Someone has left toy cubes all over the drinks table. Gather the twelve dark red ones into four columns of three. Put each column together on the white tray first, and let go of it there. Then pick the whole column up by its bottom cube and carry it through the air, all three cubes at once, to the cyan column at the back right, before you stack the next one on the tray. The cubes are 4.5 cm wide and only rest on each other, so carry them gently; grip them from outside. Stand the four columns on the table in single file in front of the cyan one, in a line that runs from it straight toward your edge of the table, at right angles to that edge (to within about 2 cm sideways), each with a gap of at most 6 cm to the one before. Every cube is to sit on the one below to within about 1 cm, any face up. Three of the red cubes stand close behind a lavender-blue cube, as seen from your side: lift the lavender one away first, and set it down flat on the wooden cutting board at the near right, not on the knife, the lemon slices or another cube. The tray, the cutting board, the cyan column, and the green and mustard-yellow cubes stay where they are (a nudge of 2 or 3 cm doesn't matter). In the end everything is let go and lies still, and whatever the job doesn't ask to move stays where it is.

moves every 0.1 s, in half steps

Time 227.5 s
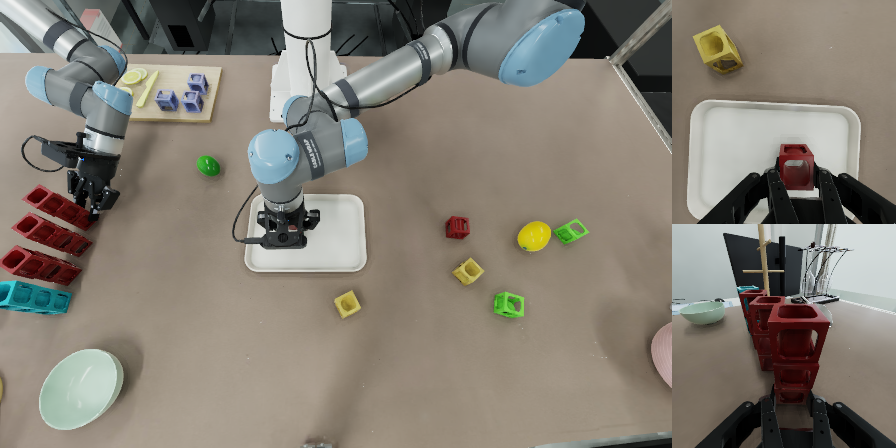C566 R342675329462558427411500546045 L475669318500600501400500495045

R504504501500500498517 L492514499
R504502501500500498517 L494508501
R504502501500500500517 L495504503
R502502500500500500515 L497502504
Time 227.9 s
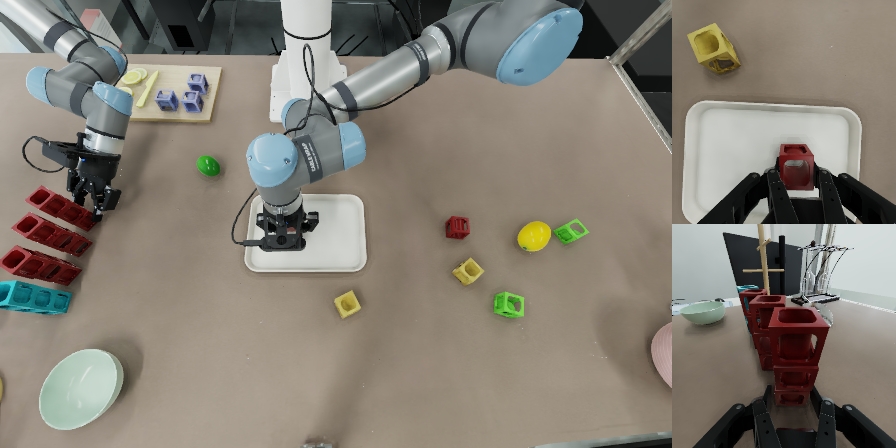C566 R342675329463558427411500546062 L475670318500600501400500495045

L497502504
L497502504
hold
hold
hold
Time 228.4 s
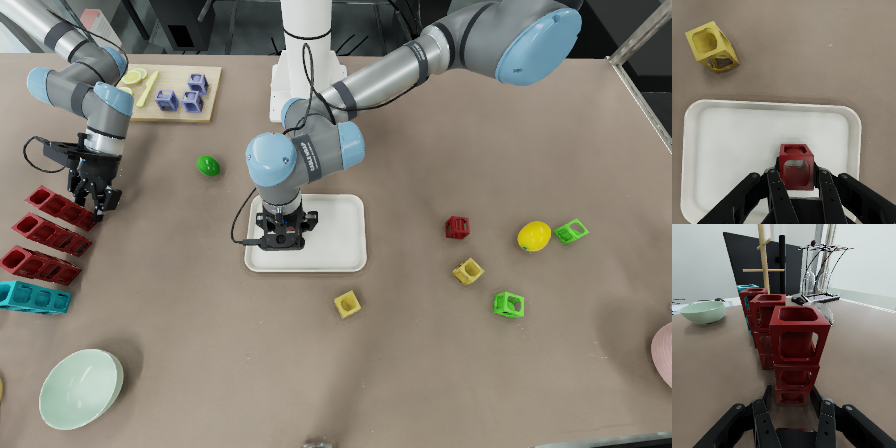C566 R342675329463558427411500546062 L474670318500600501400500495045

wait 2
R505492509 L500502498
R507486517
R513480524500500500510 L500510498
R514476530500500500510 L500514498
R515474533500500500510 L500516500
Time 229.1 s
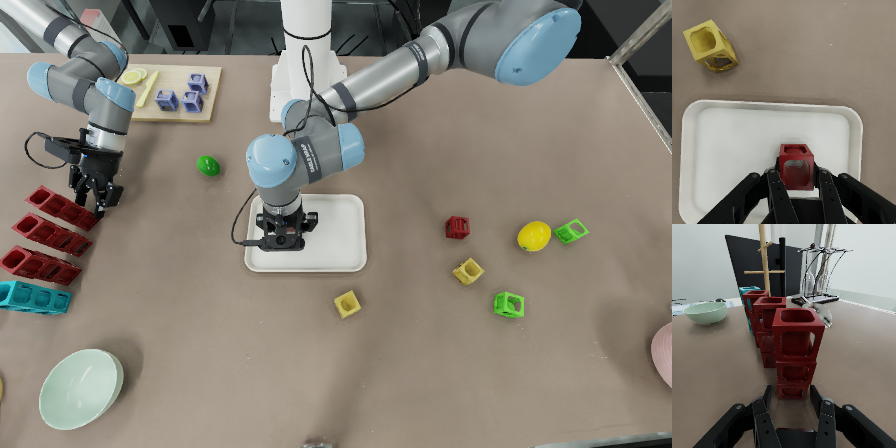C566 R344673332463558427411500546066 L474671318500600501400500495045

R515472533500500500510 L500516500
R515472533 L500514500
R515472533 L500510500
R510478526 L500506500500500500516
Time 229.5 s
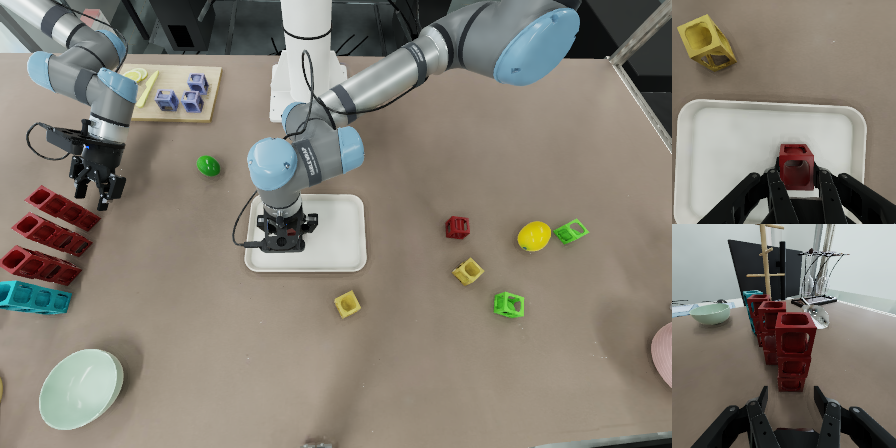C566 R346670335463558427411500546072 L474673318500600501400500495045

R507484517 L500504500500500500516
R502490510 L500502502500500500516
R501494506 L500500502500500500516
R500496502 L500500502500500500516
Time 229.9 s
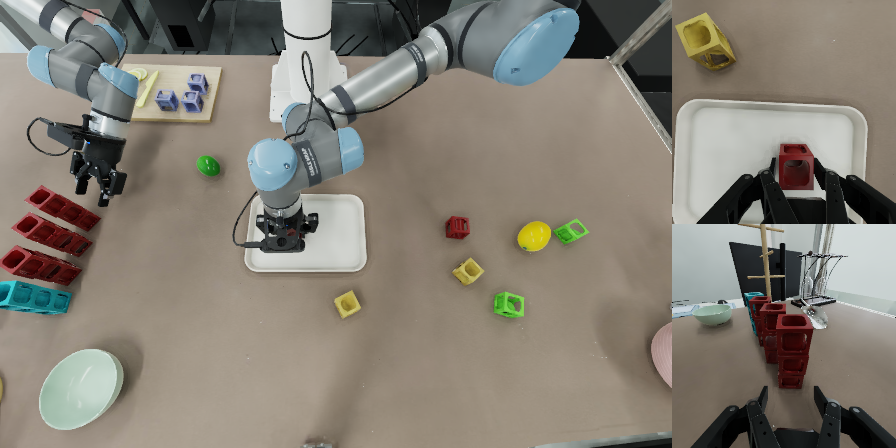C566 R346669337463558427411500546072 L474673318500600501400500495060

hold
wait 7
R500490500 L502490498
R500482500 L502478498
R500472500 L500468498500500500511
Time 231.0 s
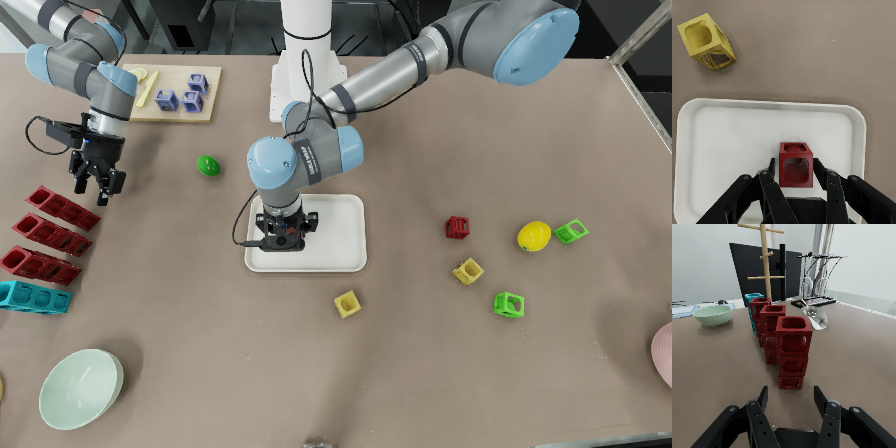C566 R346668337463558427411500546072 L474672319500600501400500495061

R500466500 L500460498500500500511
R500462500 L501454496500500500511
R500460500 L501452496500500500511
R500462502511500494500 L501452496500500500505
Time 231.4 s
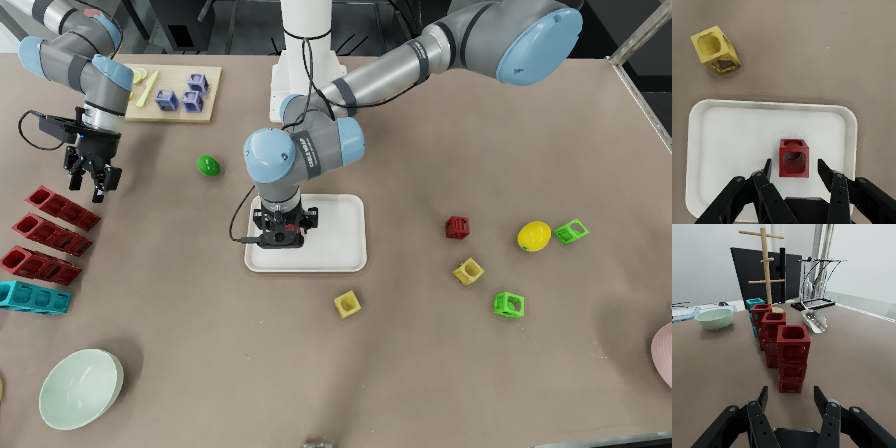C566 R346663337463558427411500546072 L474668319500600501400500495072

R500464502524500487500 L501452496
R502466502535500481500 L510458498
R502468502542500478500 L520464499
R504474503533498483500 L520474499
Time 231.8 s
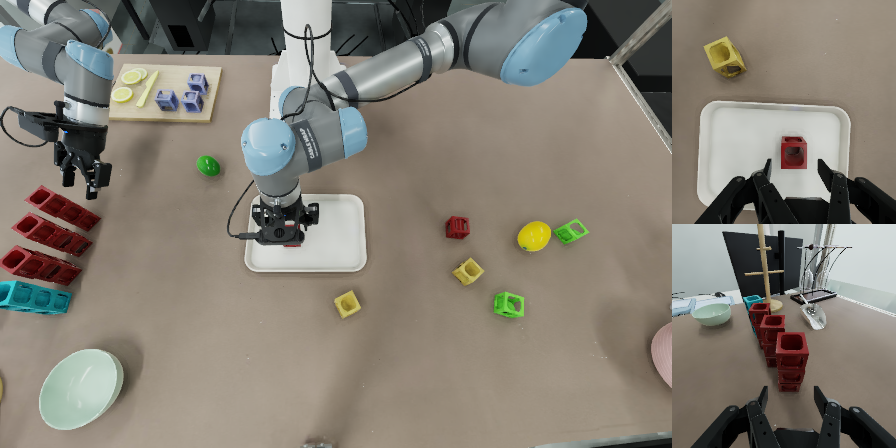C566 R346659337466569435411500546072 L475663319500600501400500495072

R504476503533498483500 L524478500
R504478503531498482500 L527482498
R504480503529500484500 L525484498
R504480503529500484500 L527484498
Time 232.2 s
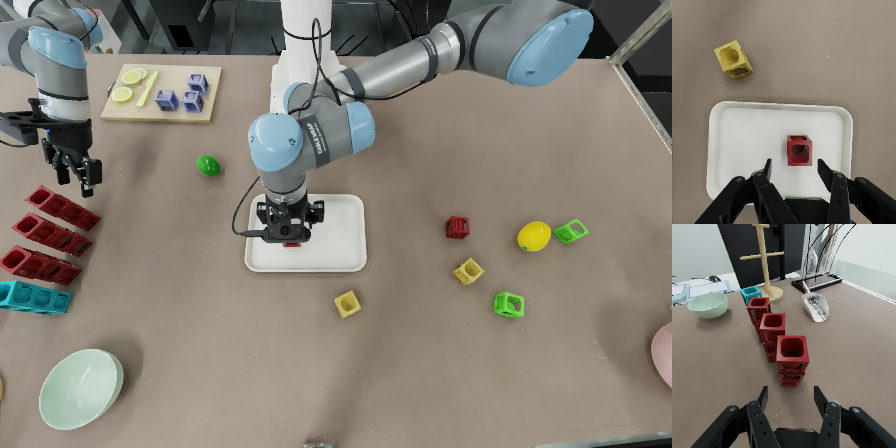C566 R346657338472579445411500546072 L478661319500600501400500495072

R504480503529500484500 L525486498
R504482503526500486500 L524486500
R506482501524500486500 L522488499
R506484501522500487500 L520488499
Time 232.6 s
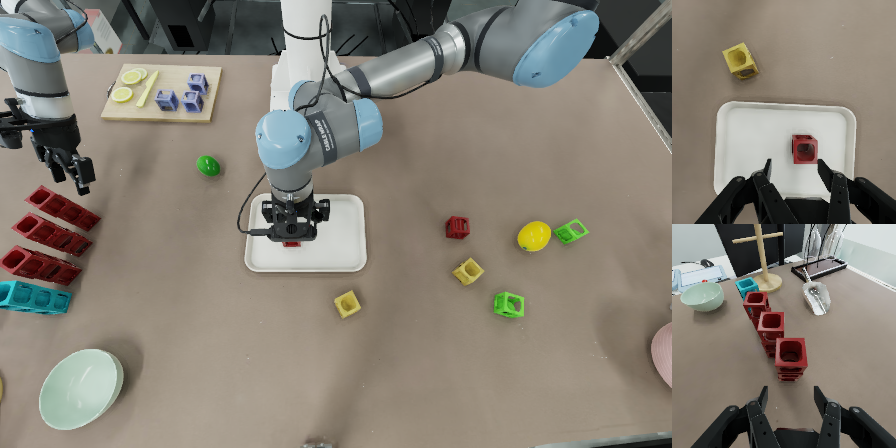C566 R346655338476586455411500546072 L481659319500600501400500495072

R506486501520500489500 L518490499
R506486501518500489500 L516490498
R504488501518500491500 L514490498
R504488501516498490500 L514490498
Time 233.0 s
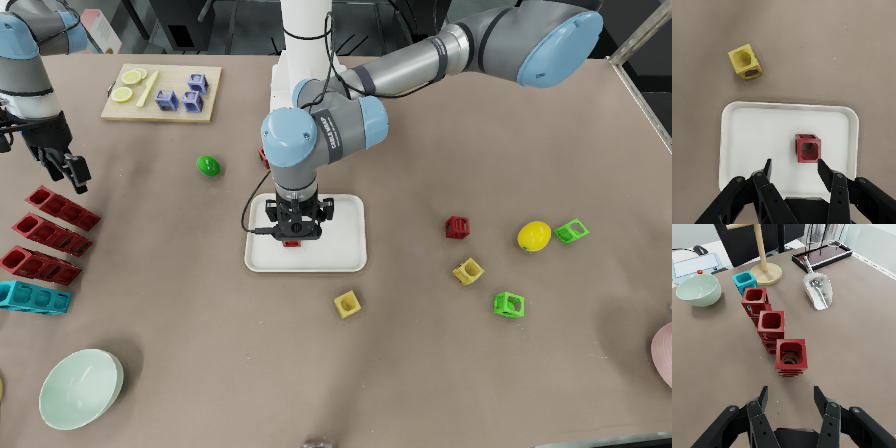C566 R346653338481590462411500546072 L483658319500600501400500495072

R504490501515498492500 L512492498
R502492500511500494500 L510492498
R502494500511500496500 L510494498
R500496500509500495500 L509494497
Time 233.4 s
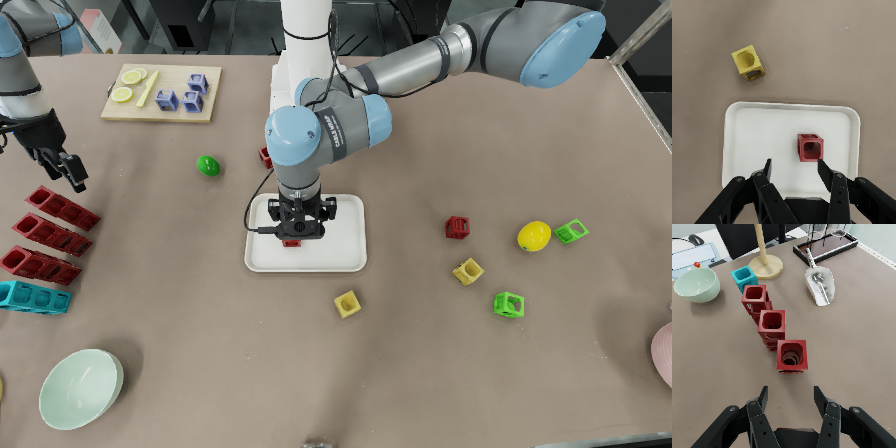C566 R347652338483593467411501546072 L484658319500600501400500495072

R500496500509500495500 L509494497
R500496500509500495500 L509494497
R502496500509500495500 L509494497
R502496500509500495500 L509494497
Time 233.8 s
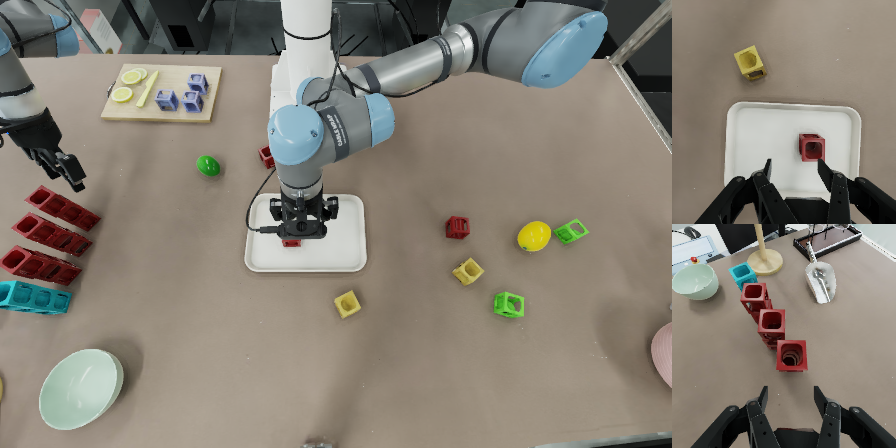C566 R347651338485594470411501545072 L485657319500600501400500495072

R502496500509500495500 L509494497
R500496498509500495500 L509494497
R500496498509500495500 L509494497
R500496498509500495500 L509494497
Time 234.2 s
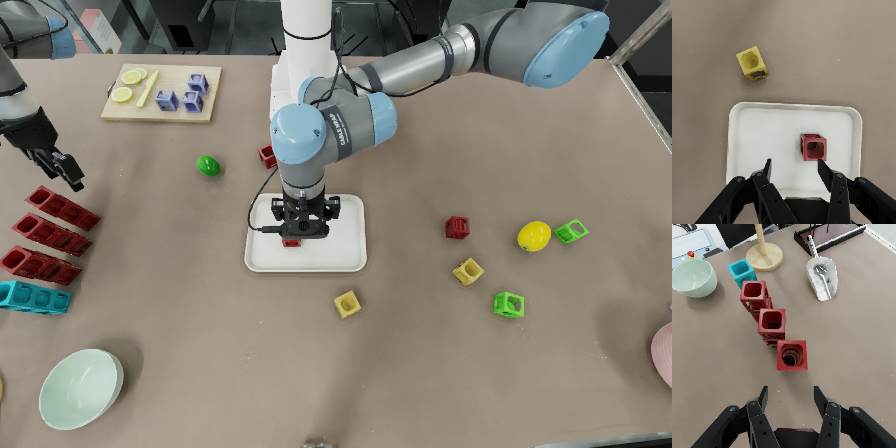C566 R347651338487596473411501545072 L486657319500600501400500495072

R500496500509500495500 L509494497
R500498500509500497500 L507494497
L505494497
L503496496
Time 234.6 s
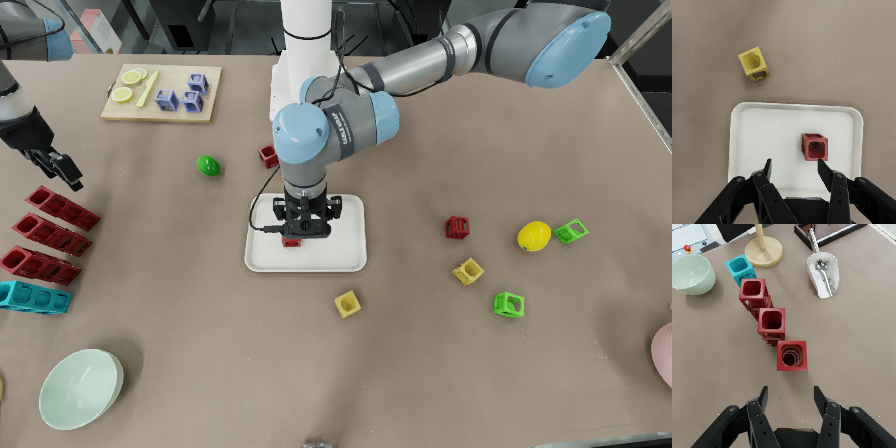C566 R347650339489597477411501545072 L487656319500600501400500495072

L503496496
hold
hold
hold
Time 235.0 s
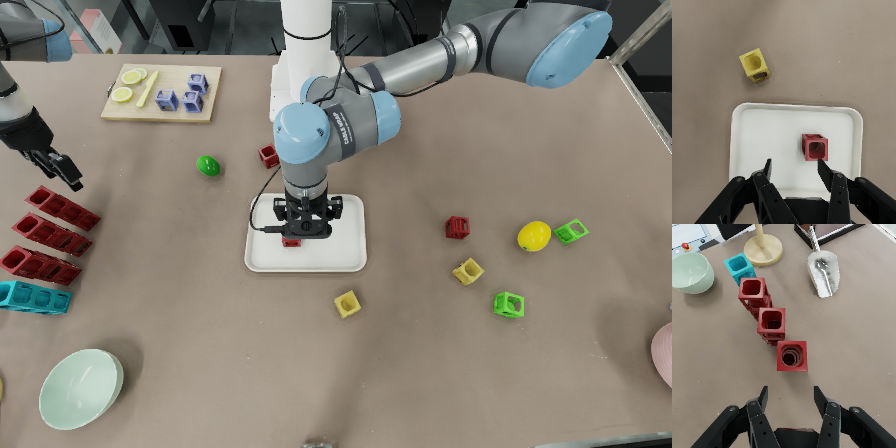C566 R347650338489597478411500545072 L487656319500600501400500495072

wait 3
L514506498
L560516491500504500500
L628530483500506500500
L706542477500510500500
L779546476500514500500
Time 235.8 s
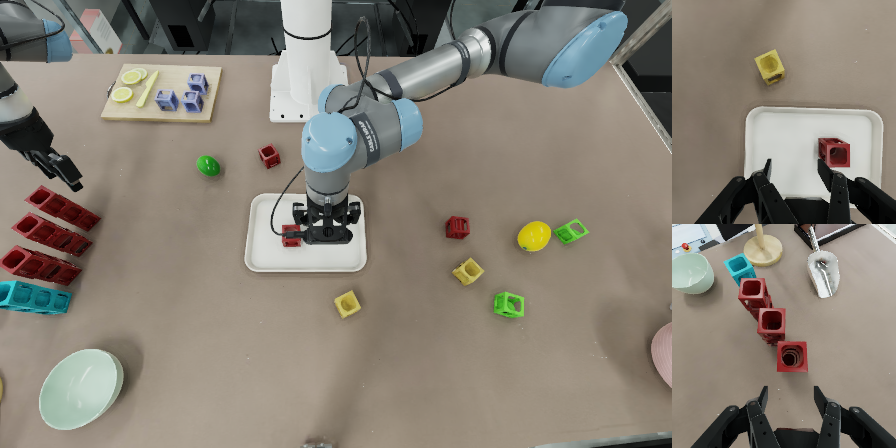C566 R347650338489597477411500545072 L500659317500600501400500497072

L735536483500512500500
L774530493498514500500
L702518500498510500500
L745512513498512500500
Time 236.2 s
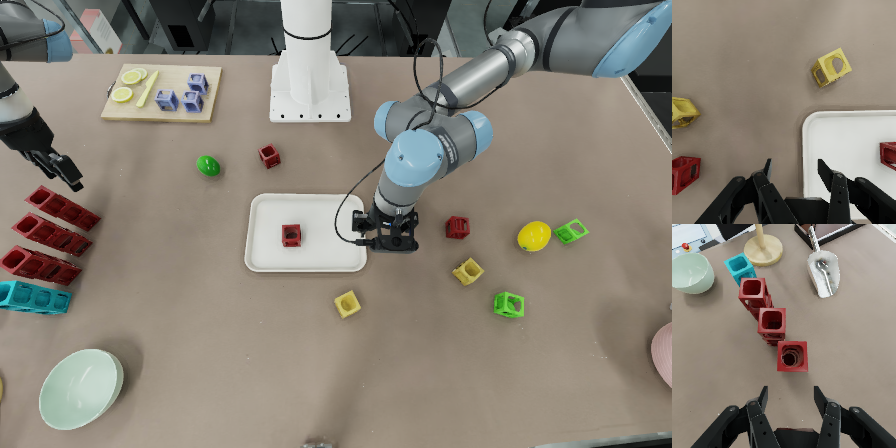C566 R347650338489597477411500545072 L531663315501600501400501503072

L777502528500514500500
L727498526500512500500
L743488541500512500500
L733480552500512502500
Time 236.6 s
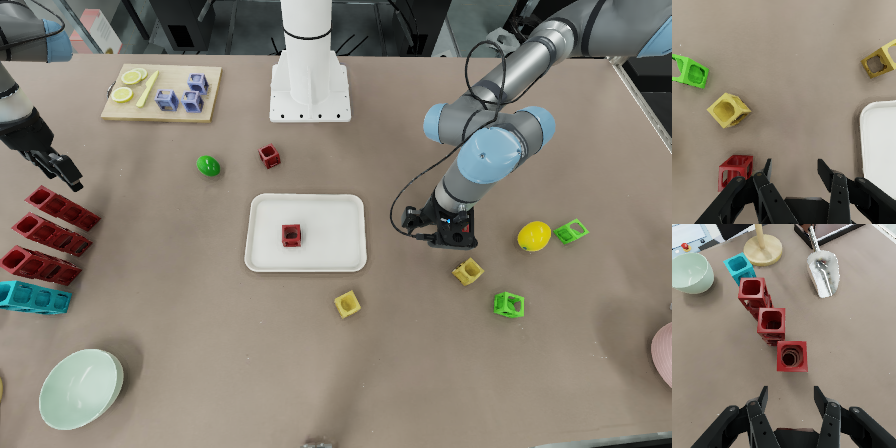C566 R347650338489597477411500545072 L561664319501600501400501508072

L718474557500512502500
L676476551500510502500
L618482538500506502500
L569488523
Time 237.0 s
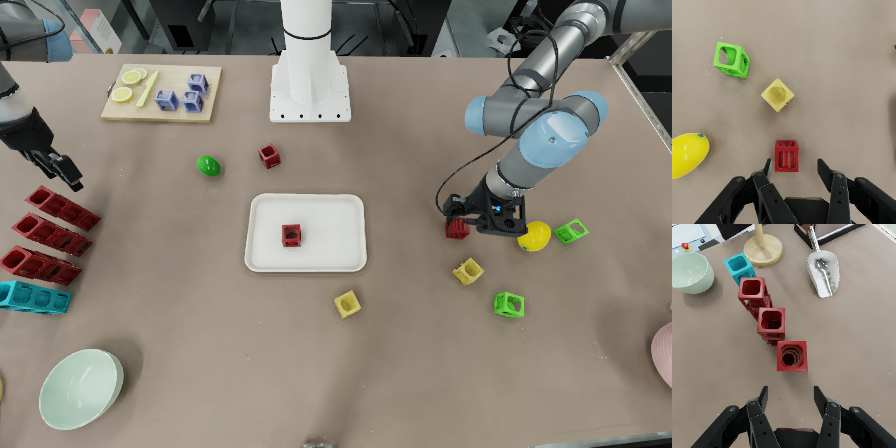C566 R347650338489597477411500545072 L583661324500600501401500512072

L535492511
L515496506
L506498503
hold
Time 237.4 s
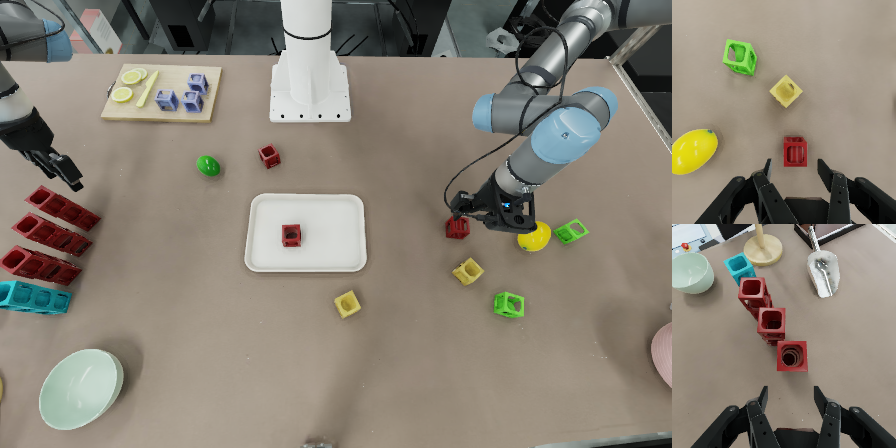C566 R347650338489597477411500545072 L586660326500600501401500512072

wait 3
R516504498500496500500
R565516500504482503500
R635536502510464503500
R720554517517440505500
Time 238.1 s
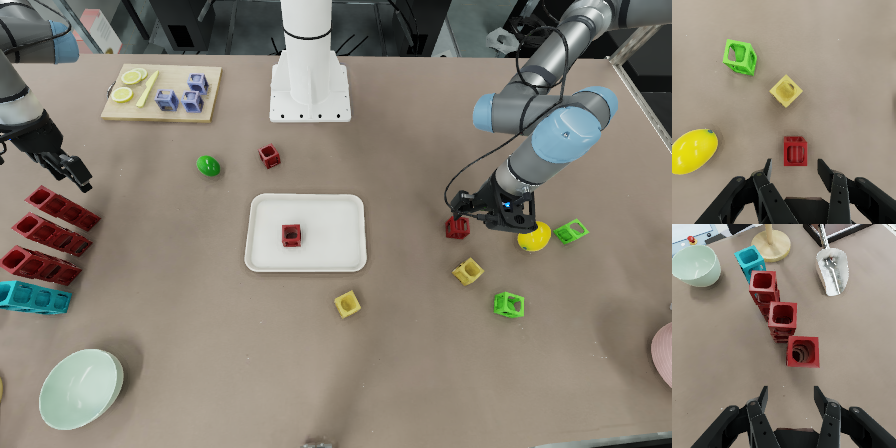C566 R354652338490597478408499540072 L586660326500600501401500512072

R696548518516448504500
R754556543519432505500
R695542538516448504500
R756546569520432503500
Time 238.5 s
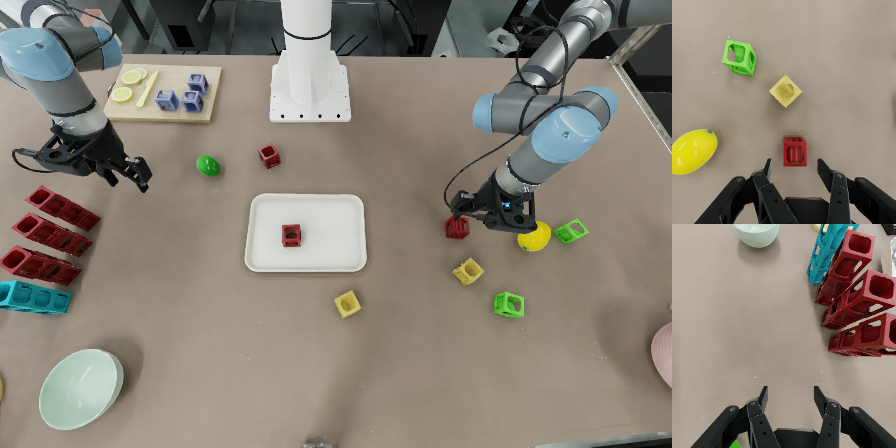C566 R381658342493598483401495515072 L586660326500600500401499512072

R697534558514448502500
R759532596518432501500
R698522581514448500500
R749518619518434501500
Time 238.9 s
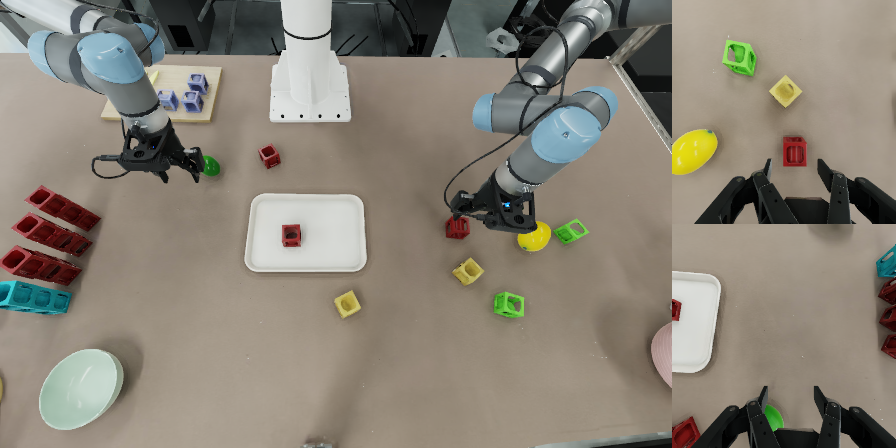C566 R408662351496599489401495490072 L586660326500600500401500512072

R689510598514448500500
R727502632516438498500
R736492653519434497500
R689490628514446498500
